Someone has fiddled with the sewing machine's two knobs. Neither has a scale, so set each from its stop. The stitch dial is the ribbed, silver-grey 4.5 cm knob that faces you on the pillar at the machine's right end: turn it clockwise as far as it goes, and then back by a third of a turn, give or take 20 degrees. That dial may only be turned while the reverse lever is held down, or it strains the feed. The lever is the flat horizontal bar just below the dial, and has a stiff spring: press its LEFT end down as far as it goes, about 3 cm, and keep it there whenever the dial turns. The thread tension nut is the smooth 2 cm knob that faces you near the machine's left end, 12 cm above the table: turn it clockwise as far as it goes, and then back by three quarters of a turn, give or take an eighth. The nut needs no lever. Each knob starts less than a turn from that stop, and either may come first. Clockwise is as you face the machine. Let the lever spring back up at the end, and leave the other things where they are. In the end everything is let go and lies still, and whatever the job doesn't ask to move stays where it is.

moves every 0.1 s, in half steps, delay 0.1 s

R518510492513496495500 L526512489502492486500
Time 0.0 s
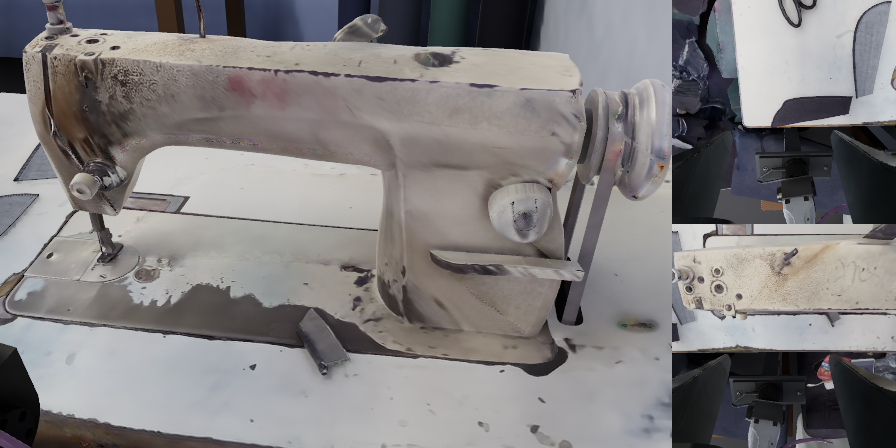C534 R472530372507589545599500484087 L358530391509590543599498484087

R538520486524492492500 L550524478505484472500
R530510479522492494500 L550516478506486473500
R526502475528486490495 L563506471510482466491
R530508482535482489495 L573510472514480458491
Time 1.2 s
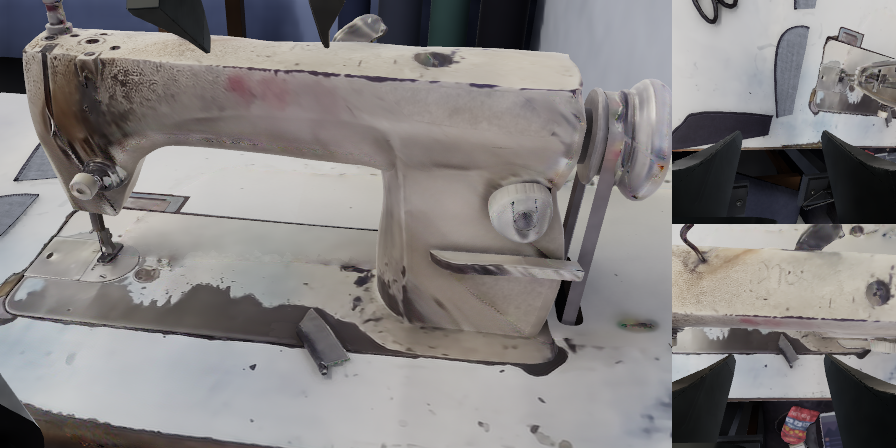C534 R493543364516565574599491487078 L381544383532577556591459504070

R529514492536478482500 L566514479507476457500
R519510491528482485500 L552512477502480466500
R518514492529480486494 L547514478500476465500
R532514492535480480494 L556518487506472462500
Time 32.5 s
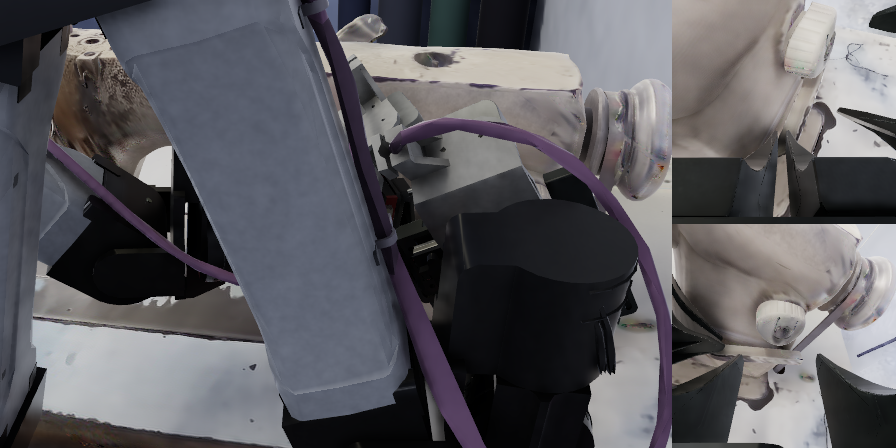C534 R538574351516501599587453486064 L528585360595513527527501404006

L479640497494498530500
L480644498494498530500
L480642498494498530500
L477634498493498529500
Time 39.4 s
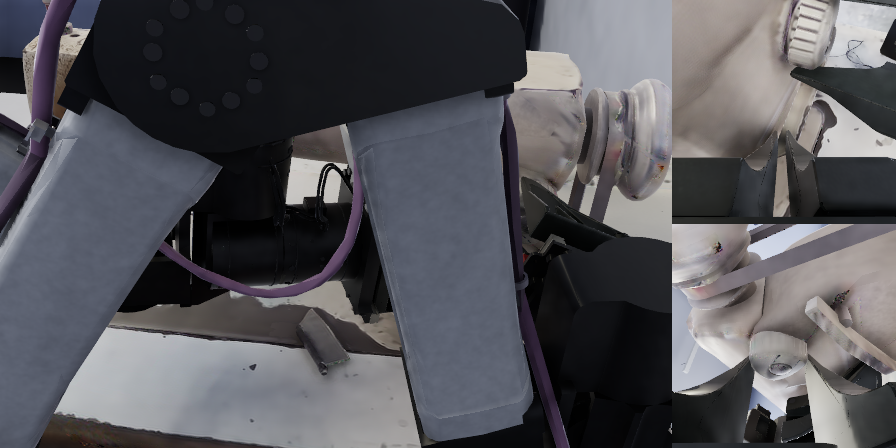C534 R536573361513500599463593505043 L529586360595513527527501404006

R501504501502502521515 L474634498493498529500
R500504500501504514512 L474632498493498529500
R500504497500502511500 L474634498494498530500
R500506497500502508500 L474634498494498530500
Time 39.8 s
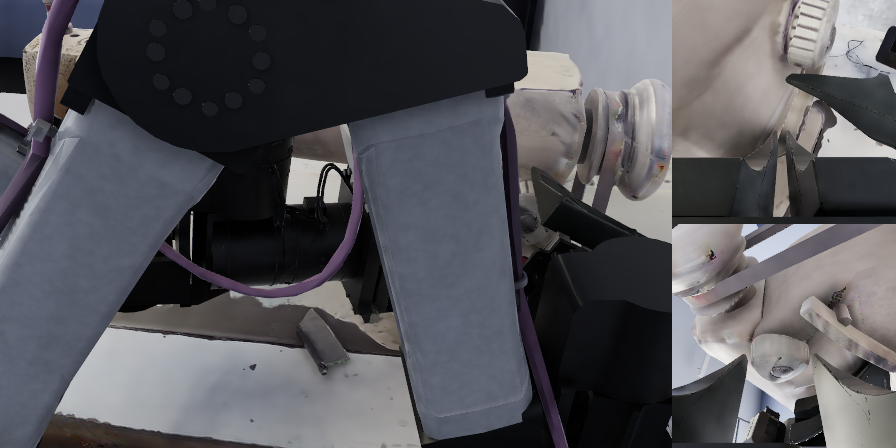C534 R536573361513500599456590506057 L529586360595513527527501404006

R497504497500502506500 L474632498493498529500
R497506497493502461500 L474634498494498530500
R497504497487500414500 L474634498494498530500
R497500497481500373500 L474632498493498529500
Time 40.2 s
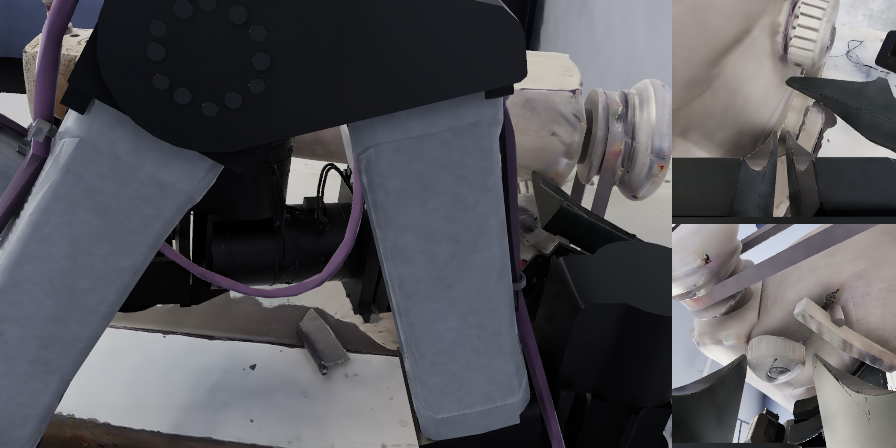C534 R536574361514501599459591505057 L529586360595513527527501404006

R500488497479498349500 L474632498493498529500
R497488497477496337500 L474634498494498530500
R498486496477496331500 L474634498494498530500
R497488497475496333500 L474632498493498529500
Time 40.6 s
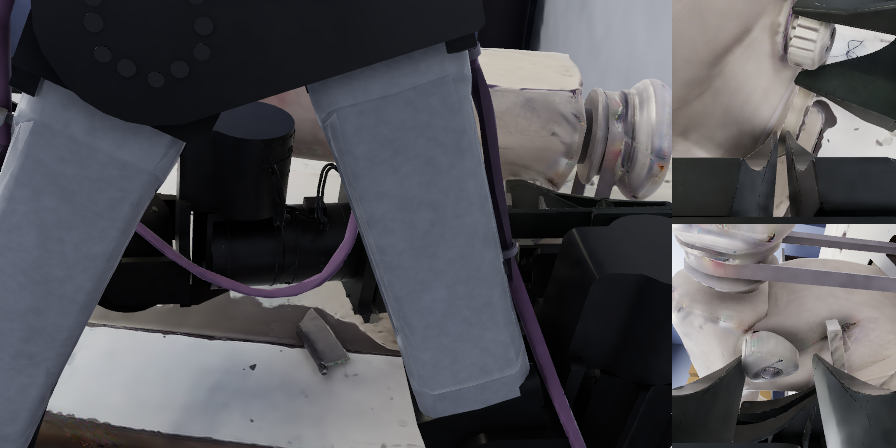C534 R537576361516502599521598494057 L529586360595513527527501404006

R497490497475496335500 L474632498493498529500
R500490500474496334500 L474632498494498530500
R501488501475496333500 L474632498493498529500
R503486500475496333500 L474634498493498529500
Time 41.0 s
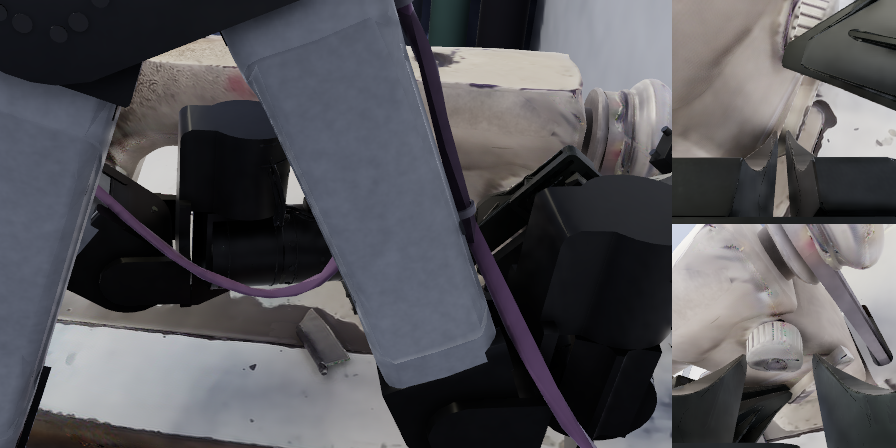C534 R538577361516503599582555485057 L529586360595513527527501404006

R506486500477496334500 L474634498494498530500
R508482500477498334500 L474634498494498530500
R508480500477498334500 L474632498493498529500
R508478500483500378500 L474632498493498529500
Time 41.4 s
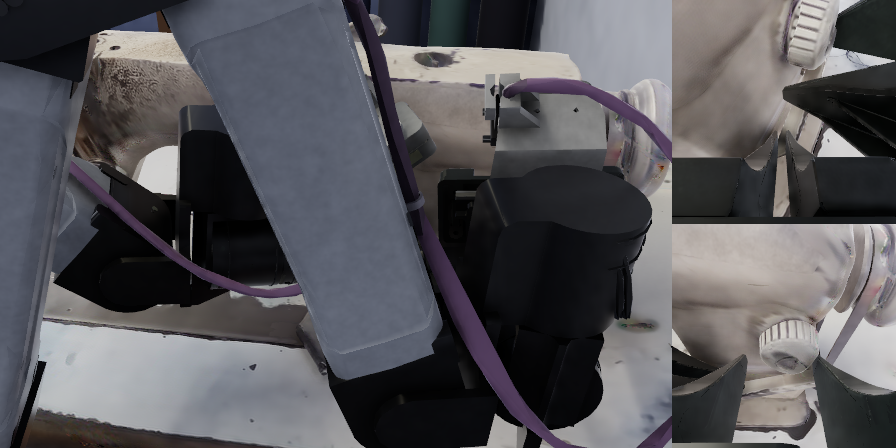C534 R539577360516502599597482484057 L529586360595513527527501404006

R504472501490498420500 L474634498494498530500
R502468504495496452500 L474634498494498530500
R497474503497496470500 L474634498493498529500
R496478502499496480500 L474632498493498529500
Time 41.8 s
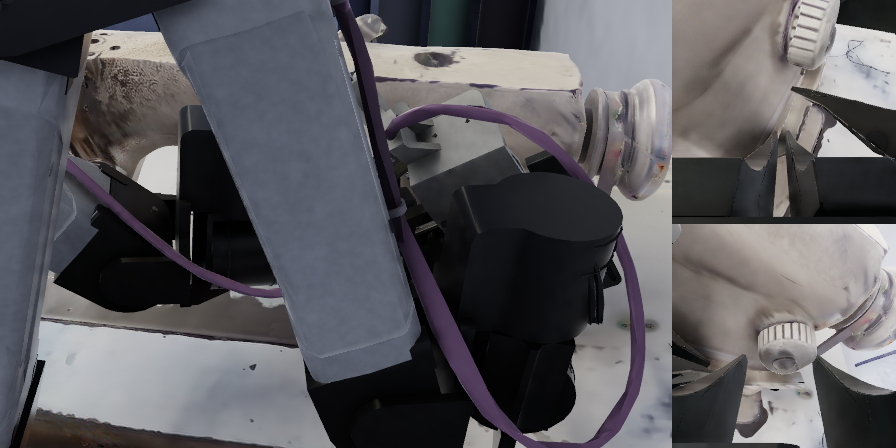C534 R541576360518502598583447486057 L529586360595513527527501404006

R494478503499496486500 L474634498494498530500
R494484503500496492500 L474632498494498530500
R494492503 L474632498493498529500
R496500502 L474634498494498530500
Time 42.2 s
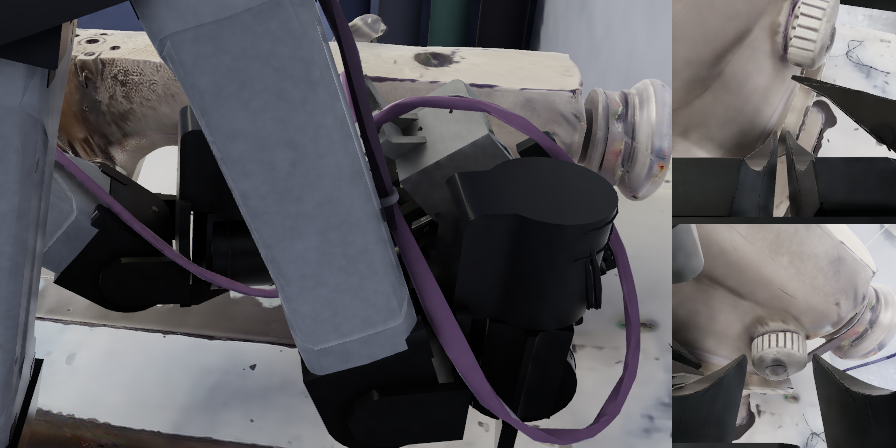C534 R541573360517501598579440487057 L529586360595513527527501404006

R496502502 L474634498494498530500
L474632498493498529500
L474632498493498529500
L474632498493498529500
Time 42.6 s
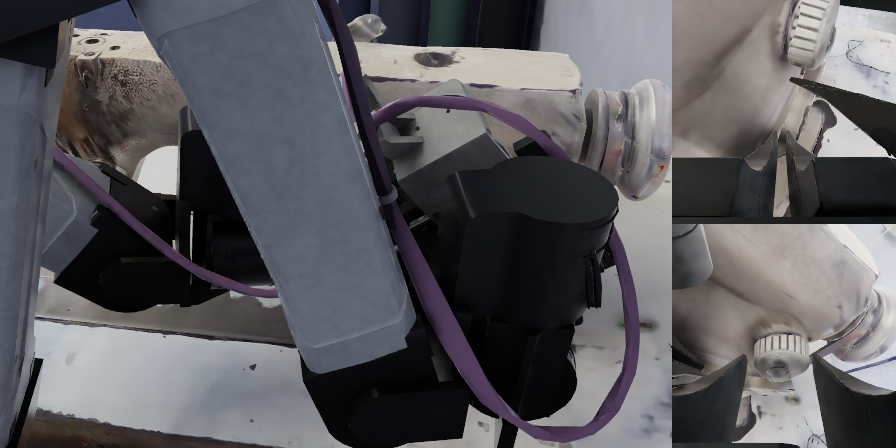C534 R540573360516501599579440488057 L529586360595513527527501404006

R500500500500502500486 L474634498494498530500
R500500500500502500486 L474634498494498530500
R501500499500502500492 L474634498493498529500
R497504500 L474632498493498529500
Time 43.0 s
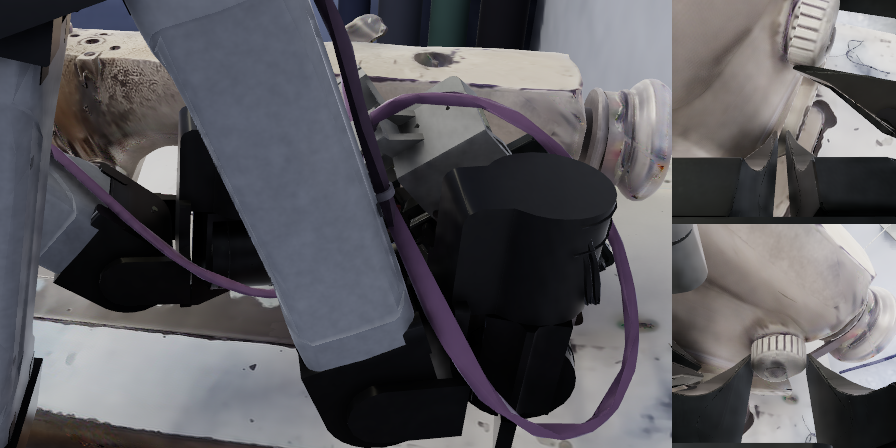C534 R541573360518501598579440487045 L529586360595513527527501404006

R497504500 L474632498494498530500
R497504500 L474634498494498530500
R497504500500498503479 L474632498493498529500
R497504500500498503479 L474634498493498529500
R497504500500498503479 L474634498494498530500
